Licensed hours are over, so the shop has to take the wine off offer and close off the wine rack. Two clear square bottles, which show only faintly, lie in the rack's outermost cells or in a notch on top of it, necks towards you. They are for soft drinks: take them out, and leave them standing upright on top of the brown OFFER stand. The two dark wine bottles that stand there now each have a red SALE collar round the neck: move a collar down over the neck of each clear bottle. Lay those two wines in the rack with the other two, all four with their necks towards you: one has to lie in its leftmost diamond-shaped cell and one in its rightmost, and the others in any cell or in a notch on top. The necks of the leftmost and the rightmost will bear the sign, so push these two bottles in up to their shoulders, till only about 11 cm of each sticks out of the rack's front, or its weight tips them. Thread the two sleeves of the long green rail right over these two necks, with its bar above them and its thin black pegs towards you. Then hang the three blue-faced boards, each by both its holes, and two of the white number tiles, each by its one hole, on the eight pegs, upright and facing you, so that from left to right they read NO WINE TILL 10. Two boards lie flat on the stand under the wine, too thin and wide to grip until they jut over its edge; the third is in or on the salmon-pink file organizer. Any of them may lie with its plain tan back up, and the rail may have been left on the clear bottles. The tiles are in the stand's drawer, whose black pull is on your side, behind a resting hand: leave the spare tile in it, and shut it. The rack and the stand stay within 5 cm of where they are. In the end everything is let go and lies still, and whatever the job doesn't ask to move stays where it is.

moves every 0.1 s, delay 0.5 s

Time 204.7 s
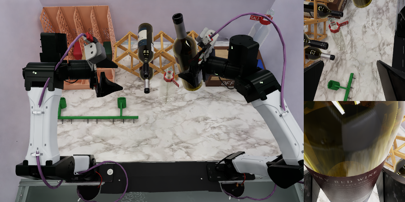C561 R526642362416531545548500588074 L478635350593528525525503403086

R447468496526481534490 L505497489497505497500
R454466494526483532490 L505497489497505497500
R464473495520487526490 L505497489497505496500
R474479497515491519490 L505497489497505496500
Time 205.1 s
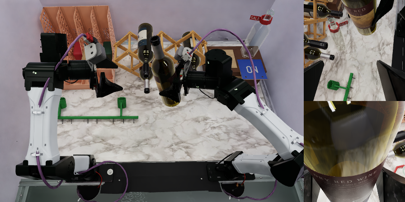C561 R509656353405524522525510596074 L478635350593528525525503403086

R485469500514495516490 L505497489497504496500
R491460502515497515490 L505497489497504497500
R493456503516498515490 L504497489497504497500
R494458503515499514490 L504497489497504497500
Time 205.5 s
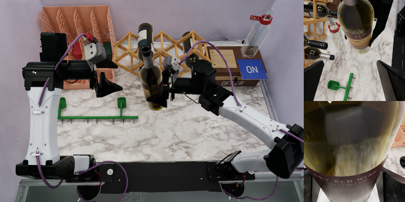C561 R497663352401508509510508599074 L478635350593528525525503403086

R494460504514499514490 L504497489497504497500
R494461504514499513490 L504497489497504497500
R494461504514499513490 L504497489497504497500
R494462504514500513490 L504497489497504497500
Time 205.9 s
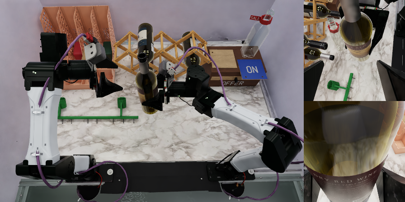C561 R494666351400506506506509599074 L478635350593528525525503403086

R494462505514500513490 L504497489497504497500
R495462505514500513490 L504497490498504497500
R495463505514500512490 L504497493499503497500
R495464505513500512490 L503498496499502498500
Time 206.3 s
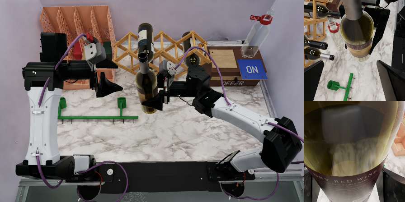C561 R494665351400505505505508599074 L478635350593528525525503403086

R495464505513500512490 L502499497
R495464505513500512490 L501499498
R495464505513500512490 L501499498
R495464505513500512490 L501499498
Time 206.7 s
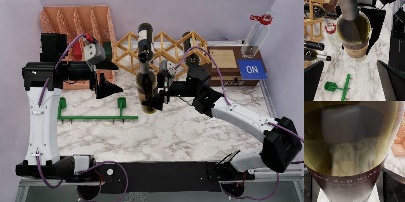C561 R494665351400505505505508600074 L479635348594527522523500403086

R495465505513500512490
R495466504513500511490
R496469504511500510490
R496471503510500509490
R497472503510500508490
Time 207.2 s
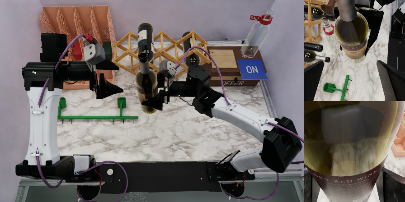C561 R494664351400504505505507600074 L479635348594526521522500402086

R497473503510501508490
R497473503510501508490
R497473503510501508490
R497473503510501508490
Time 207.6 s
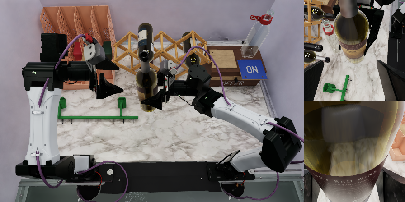C561 R494663351400501505505505600074 L479634348594526521522500402086

R497473503510501508490
R497474503509501508490
R497476503508500507490
R498481503507501506490
R499487503505501504490
R499491502504501503490
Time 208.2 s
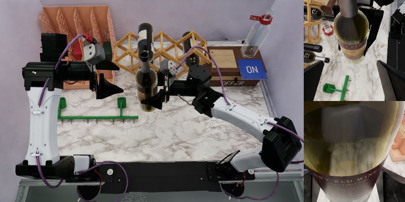C561 R493662351400500504504504600074 L479634348594526521522500402086

R500493502503501502490
R500493502503501502490
R500493502503501502490
R500493502503501502490
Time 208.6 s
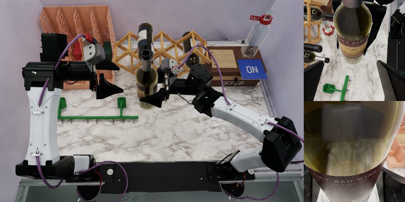C561 R493658352400496504504499600074 L479634348594526521522500402086

R500493502503501502490
R500493502503501502490
R500493502502501502490
R500494502
R500496502
R500498502
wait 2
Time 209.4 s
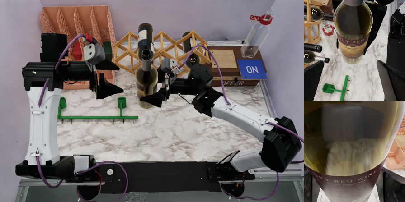C561 R493657352400495504504498600074 L479634348594526521522500402086

hold
L505503499500500501500
L510506498
L520506500502500503500
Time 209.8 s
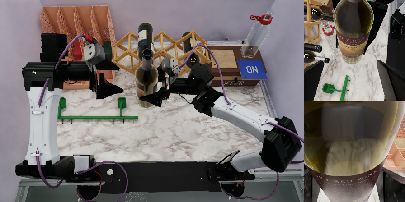C561 R493656352400494504504497600074 L479634348594526521521499402086

L526505507504498504500
L529504515505495504500
L529505522504493504500
L526511530503491503500
L526513534502490503500
R499501498 L528515531501493502500
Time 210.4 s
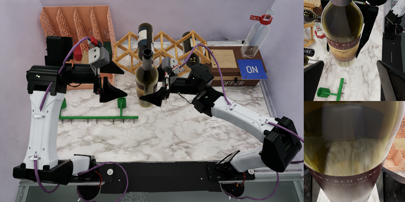C561 R493656352400494505505497600074 L485635343595526514515499401086

R498501495 L531516525500496501500
R497501491500496500490 L531517521
R497501491501496500490 L528518520
R497500492501496500490 L520515516498498500500
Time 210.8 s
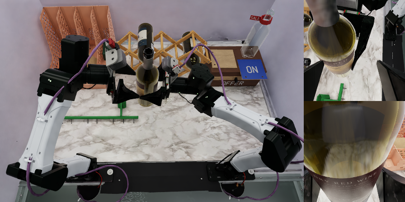C561 R493656354400494508508497600074 L494636345594529517518502402086

R497500493500497500490 L516512512
R499500496 L509509509
L505506510
L503499509502498499500
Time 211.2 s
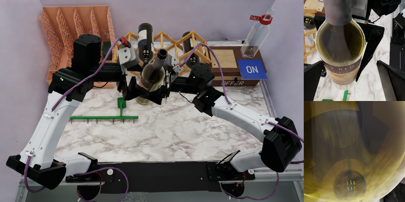C561 R493656354400494508508498600074 L501638349593530520520503402087

L501493508504498498500
L501493508504498498460
L501493508504498498460
L502494505503499498460
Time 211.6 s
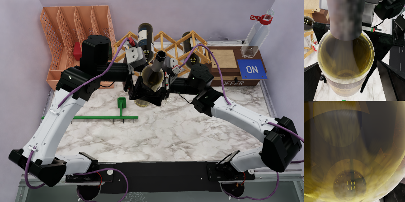C561 R493656352400494505505497600074 L504640350594530519519501402087

R501501502 L502494505503499498460
R501501502 L502494505503499498460
R500501502 L502494504503499498460
L502494504503499498490
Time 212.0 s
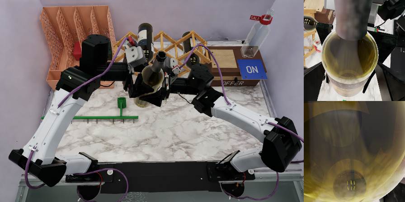C561 R493655352400494504504497600074 L503640350593530520521502402076

L502494504503499498490
L502494504503499498490
L502494504503499498490
L502494504503499498490
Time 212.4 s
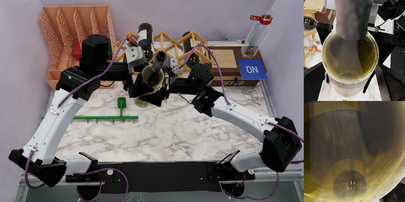C561 R493655352400494504504497600074 L503640350593530520521502402076

L502494504503499498490
L502494504503499498490
R500502501 L502495504
R500503501 L501496503
R500504500 L501498503
R500505499 L501498503
R499505499 L500499502
R499506499 L500499502
R499506499 L500499502
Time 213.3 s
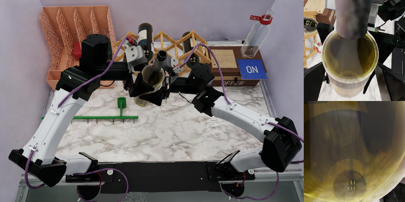C561 R493654352400493504505496600074 L504639351594528521521503402076

R499529499492499492490 L502483504507500497490
R499553498485499486490 L503467505514500493490
R499552498485499486514 L503468505514500493490
R499551498486499486514 L503468505513500493490
R508561493484498484513 L503468505513500493490
R517572486482496481500 L502471503513501495490
R531572484480496482500 L501474502512501496490
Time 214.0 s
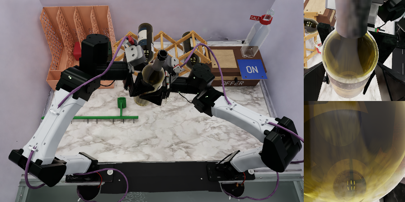C561 R493654352400492505505496600074 L504639351594528521521503402076

R543568481479495483500 L501476501512501496490
R552557481481496486500 L501476501512501496490
R555545480483496490500 L500476502511501496490
R556529487487505493500 L499478502511501497490
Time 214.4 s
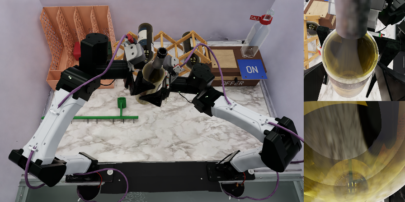C561 R493655353400493506506497600086 L505637352594525522522504402076

R555518494490513494500 L498479501510501497490
R558519497488524493500 L498479501510501497490
R561526498485531492500 L498479501510501497490
R564541503480537491500 L484492496520501499490
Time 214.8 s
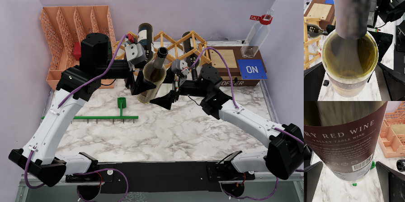C561 R506661353400498510510501600086 L505636352595524521521505402076

R565551509476540490500 L470505491530501501490
R565558515474542490500 L455522487542501504490
R566564518472543490500 L446532485549500506490
R567563518473543490500 L454532492555503508490
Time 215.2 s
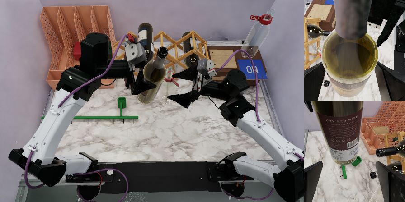C561 R527648352406490533534493594086 L505636352595524522521506402076

R569559517474543491500 L466531500559506509490
R565553515476540491500 L480531510559508510490
R561547513478538492500 L487532516560509511490
R550527508486530495500 L493530520560509511490
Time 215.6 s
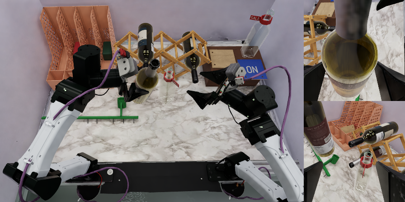C561 R544644353424488564565496576086 L494645348593522529522527406076

R541512504493524497500 L496525521562510511490
R528514502494516497500 L499522523563510511490
R516521502492510496500 L501520524565510511490
R507532505489504496500 L502520524562509510490
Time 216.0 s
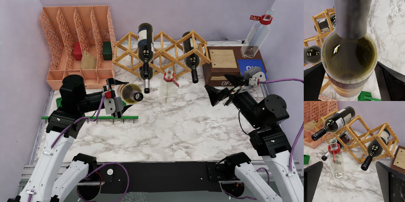C561 R563646357456494590590501544086 L484661348593517534516564425076

R501536506487501495500 L502519523561508510490
R499536505487499495500 L501509518555507508490
R497536505487499495500 L500498514551506506490
R497536505487498495500 L499495507537504504490
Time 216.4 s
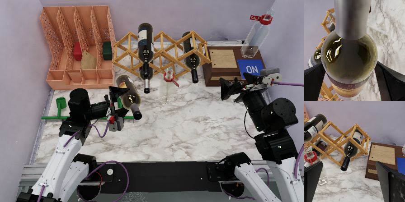C561 R573640356476489597597502524086 L484678353594512531504590456076

R496536505487498495500 L498499502524502503490
R496536505487498495500 L497499499516501503490
R495536505487498495500 L497498498512501502490
R495536505487498496500 L497497500510500502490
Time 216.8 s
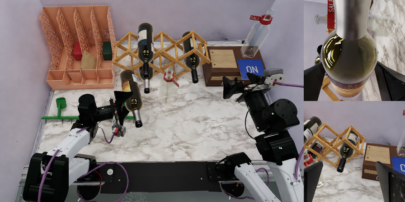C561 R575640357479489597598502522086 L485692360596509528494599485076

R495536505487498496500 L496497500510500502490
R495536505487497495500 L496498501509499502490
R495536505487497495500 L496499500509499502490
R494536504487497495500 L496499501509499502490
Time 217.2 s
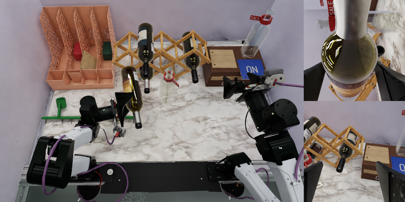C561 R575640357480489597598502521086 L485693360596507526493600498076

R493536504487497496500 L496499501508499502490
R493536504487497495500 L496499501508499502490
R495536505487497495500 L496499501508499502490
R494536504487497495500 L496499501508499502490
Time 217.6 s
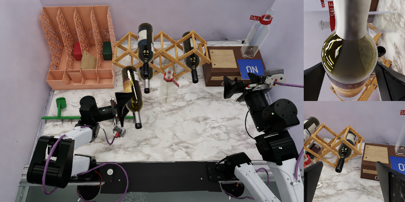C561 R575640357480489597598502520086 L485692360596506526494600499076

R494536504487496495500 L496499501508499502490
R493536504487496496500 L496499501508499502490
R493536504487496495500 L496498501508499502490
R493536504487496496500 L496499501508499502490
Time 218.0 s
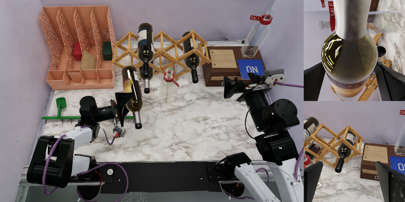C561 R576640357481489598598502519086 L485692360596506526494600499076

R493536504487496496500 L498499500506499502490
R493536504487496496500 L499499500505500501490
R493536504487496496500 L499499500504500501490
R493536504487496495500 L499500500504500501490
R494536504487497496500 L499500500503500501490
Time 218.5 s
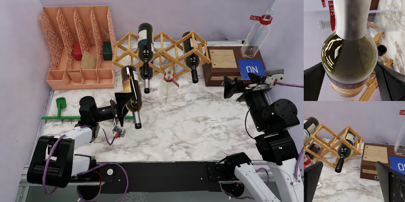C561 R576640357481489598598502519086 L484692360596506527493600502076

R495534504488498496500 L499500500503500501490
R496531504489498496500 L499500500503500501490
R496530504490498496500 L499500500503500501490
R497530504490499496500 L499500500503500501490
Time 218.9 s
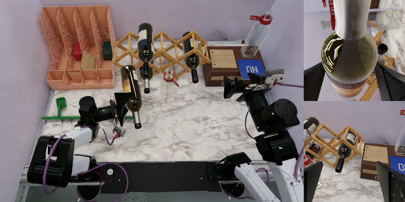C561 R575640357480489597598502521086 L484692360596506527493600504076

R497530504490499497500
R497530504490499497500
R497530504490499497500
R497530504490499497500
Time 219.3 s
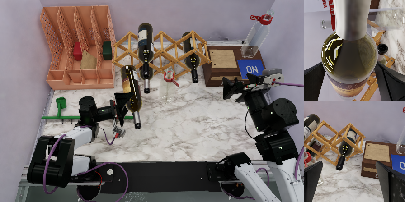C561 R575641357479491597598501521086 L484692360596506527492600504076

R497530504490499497500
R497530504490499497500
R497530504490499497500 L500506504496501500490
R497530504490499497500 L500511509493502500490
